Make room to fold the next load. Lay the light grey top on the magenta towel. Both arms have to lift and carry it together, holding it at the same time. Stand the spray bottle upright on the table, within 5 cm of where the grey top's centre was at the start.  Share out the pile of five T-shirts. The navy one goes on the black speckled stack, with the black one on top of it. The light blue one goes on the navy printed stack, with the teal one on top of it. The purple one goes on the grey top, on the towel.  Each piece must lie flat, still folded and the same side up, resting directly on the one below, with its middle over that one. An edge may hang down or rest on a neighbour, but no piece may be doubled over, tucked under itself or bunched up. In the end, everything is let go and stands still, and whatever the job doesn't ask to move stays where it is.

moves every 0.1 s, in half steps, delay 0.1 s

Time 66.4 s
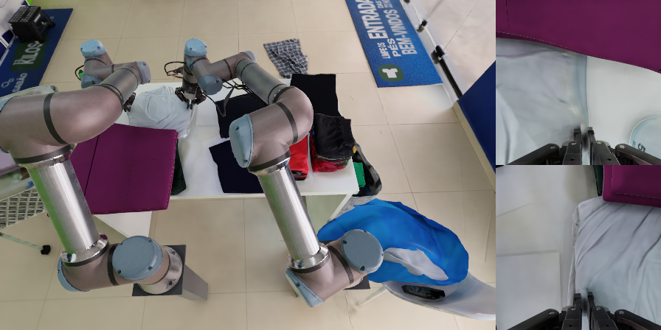C561 R430738457475597501403474504009 L360740455499600500400499494009

L500500500500500500491
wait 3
R497492505 L507488506
R493482513 L513480514
R490464524 L524462527
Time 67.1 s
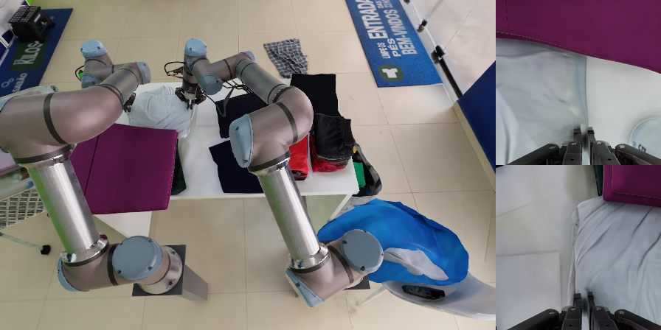C561 R429738458475597501403475504009 L361740455499600500400499494009

R485450535 L535446540
R488432548500500502491 L542428554
R490420555 L546416563
R497394553501500504490 L547392559
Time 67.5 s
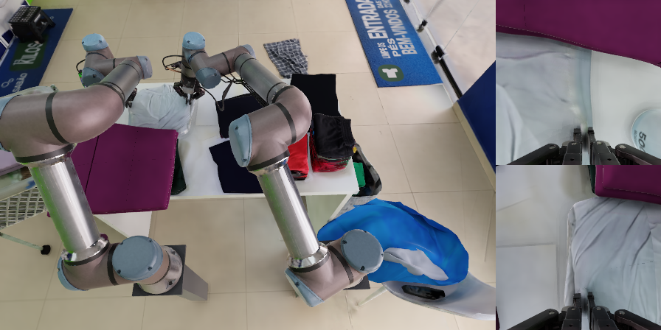C561 R428731463474597501403474504009 L365732460499600500400499494009

R507376547 L542374554
R518354527501500504491 L536350530
R523338508 L533334508
R524332471499500504491 L527324474
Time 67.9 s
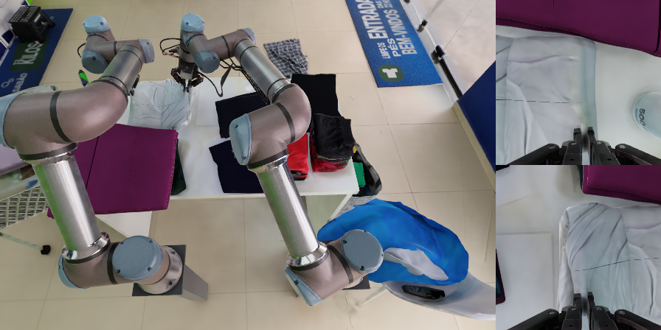C561 R429716467473596501404473505009 L369717465500600499400500494009

R521324441 L522322444
R506348404501500504491 L507346409
R493374374 L491370380
R469414344501502502491 L469410352500502498491
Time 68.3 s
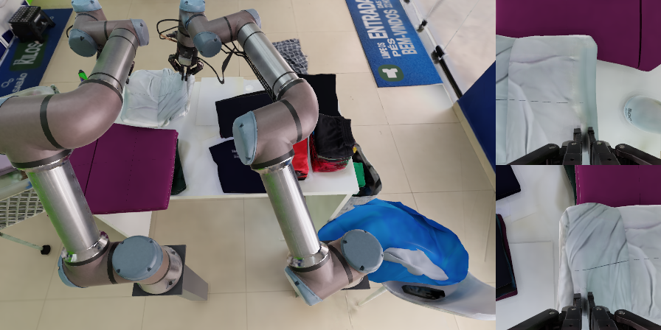C561 R430697457471596501404471505009 L371699455500600500400500494009

R452444323501504502491 L449442333500504498491
R439468307 L439466317
R432482297500506500491 L431482309502506500491
R429490292500506500491 L425490306502506500491
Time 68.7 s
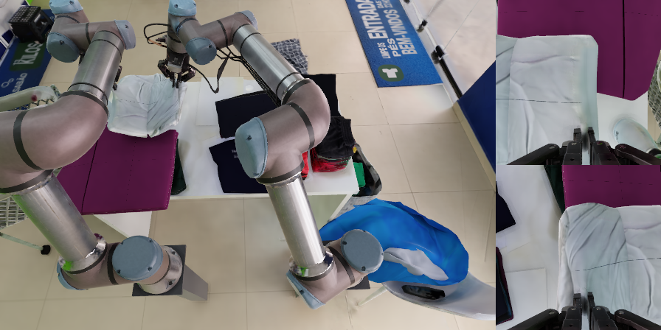C561 R423693435471596501405471506009 L364694434500600499400500496009

R425494289500506500491 L424494303502506500491
R425496289502506500491 L422496303502506500491
R425498289502506500491 L420496302502506500491
R430506297 L426506310
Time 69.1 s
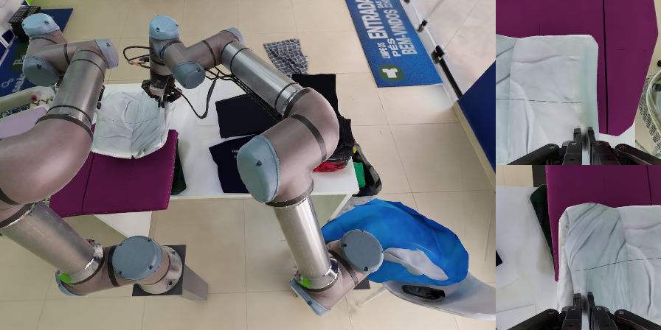C561 R414693410471596502405471508009 L355694411500600500400500498009

R435514306500506500491 L433514318500506500491
R454540332 L448540340
R471564354 L463564361
R490584392 L473582396
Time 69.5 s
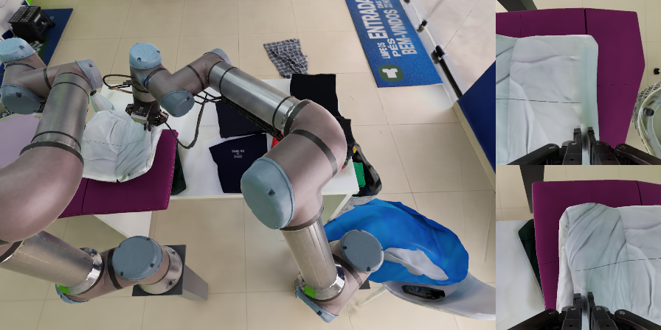C561 R407697389471596502405471510009 L348699391501600499400501500009

R505596423 L478596424
R514596452 L479596453
R519592474 L478592474
R520576486 L479578486
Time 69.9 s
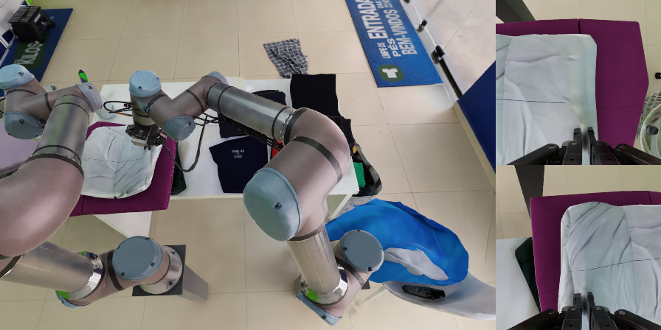C561 R408708382471596502405471511009 L346709384501600499400501501009

R518564492 L481566493
R515546498502500500517 L486544497501500502517
R509530498502500500517 L492526498500500500517
R504516499502500500517 L498514500500500500517
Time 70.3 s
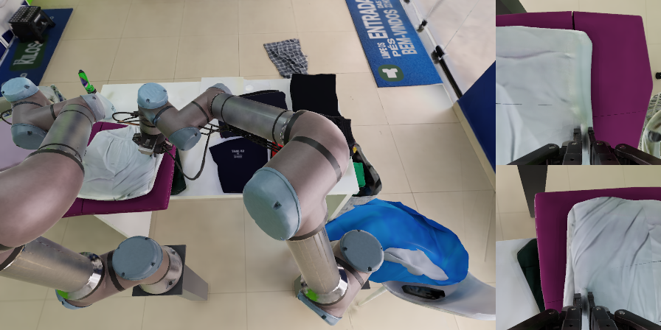C561 R410715381471596503405471511009 L343716383500600500400500500009

R502506500500500500517 L500506500500500500517
R502504499500500500509 L500500502500500500508
L500498502
hold
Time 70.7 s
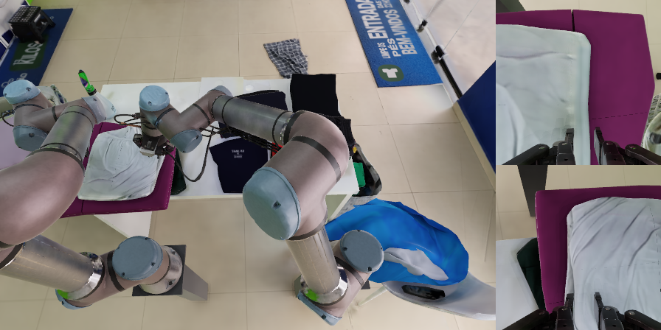C561 R410716381471596503405471511026 L343717383500600500400500500026

hold
hold
hold
hold
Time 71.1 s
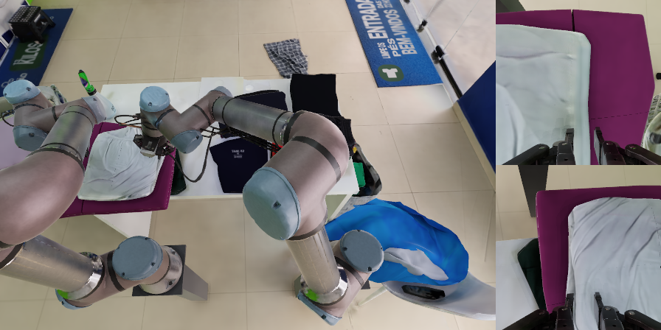C561 R411716381471596503405471511026 L343717383500600500400500500026

R500496502
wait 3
R500486500 L500488500
R498474500 L500474500
R505452505500500500513 L498440508500494500514
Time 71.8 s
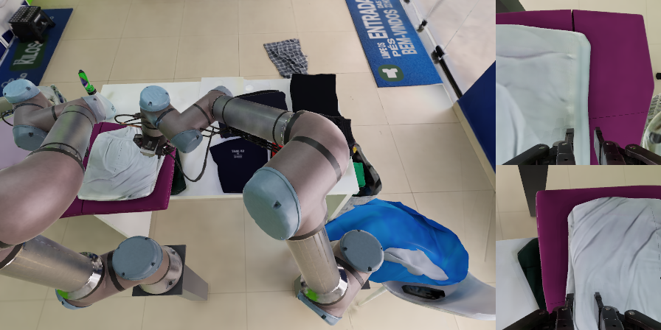C561 R411714381471596503405471511026 L343716383500600499400500500026

R510432511500500500513 L496410516502486500514
R532430537500500500524 L492390539502466500523
R554434563500500500524 L489376559502448500523
R581452595500500500525 L487372583500428500518
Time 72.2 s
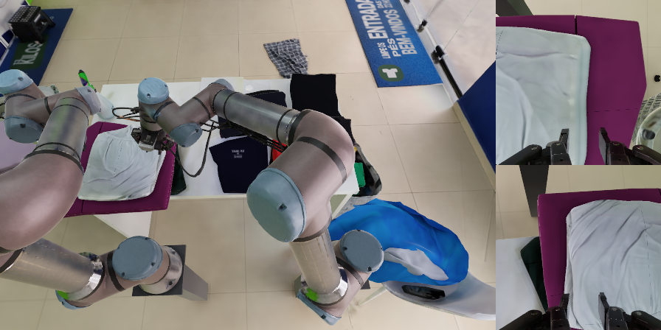C561 R414707385471596503405471511044 L343704387500600500401500489044

R602466619500498500523 L485370601500412500516
R617484633499496496521 L481380615500408500515
R625496641500492494520 L479388623500410500513
R627510643501486488514 L478408637500424500510
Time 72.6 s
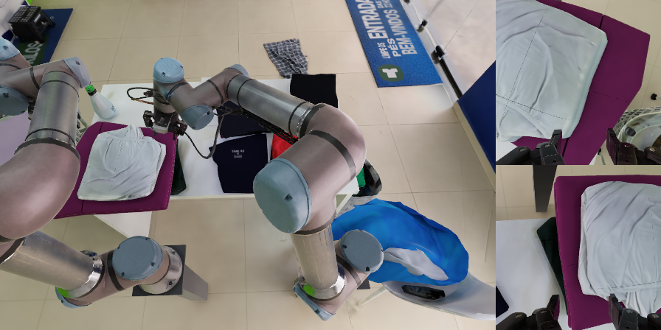C561 R425704398472596503405472510062 L341691399500600500409500458056

R627520643500482484512 L476426644500438500509
R625534641500476477506 L474452659500458500500
R624544639501472473505 L472474668500472500500
R622550636500468469500 L470488674500484500500
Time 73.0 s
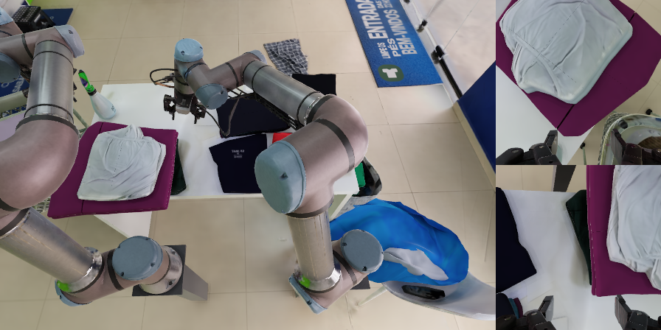C561 R440705415478598502402478502074 L338682416500600500422500437065

R623556634500466467500 L469498680500492500500
R615556626500466467500 L470504682
R607554616502468469500 L470506682
R586544594501474473500 L472508676
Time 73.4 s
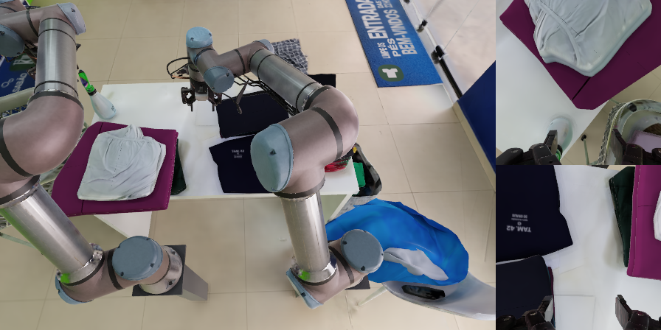C561 R455712433493600500401493486074 L333681441499600500424500435065

R566536572501480480500 L471508670
R544526546500486485500 L477508641
R526518527500492492500 L482508611
R515512514499496496500 L488508573
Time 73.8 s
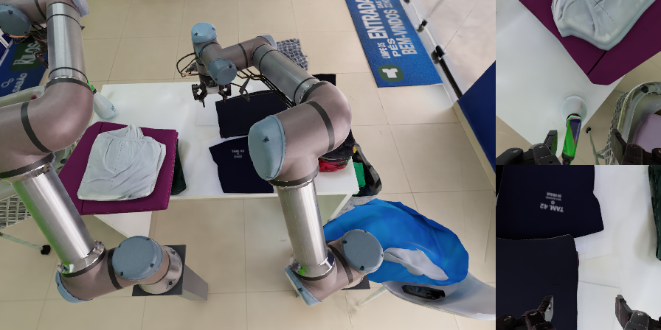C561 R462715439499600500402499480074 L331682457499600500424500435065

R506510508 L493506544
R503508503 L496506524
R501508502 L499504512
R500506500 L499504506
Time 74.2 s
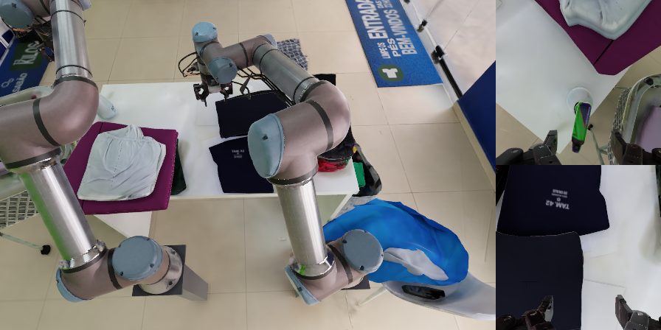C561 R462715440500600500402500479074 L330682462499600500424500435065

R500504500
hold
hold
hold
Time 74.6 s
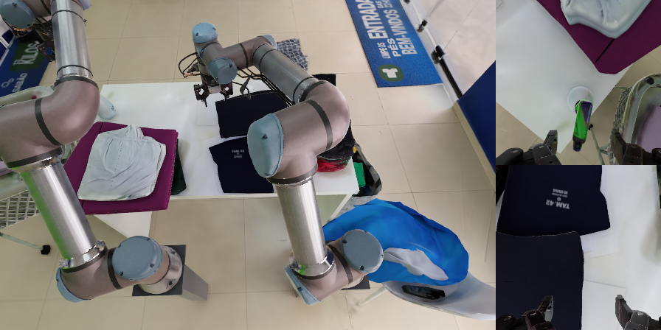C561 R462716440500600500402500479074 L330683463500600500424500435065

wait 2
L501514496500504500500
L503526497500508500500
L505560495500516500500
L506588493500522500500
L505612495500520500500
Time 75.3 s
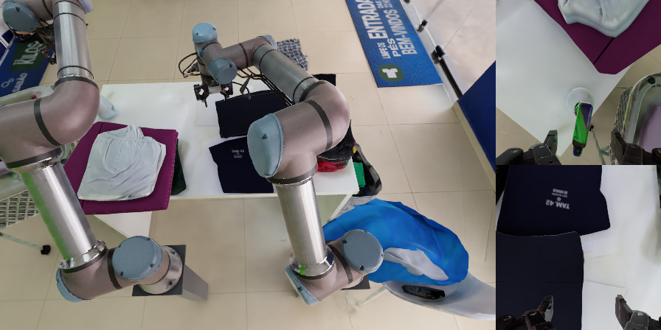C561 R462716440500600500402500479074 L330688462500600499422499438065

L505626495500516500500
L503612497500510500500
L502594499
L502562499502502500460
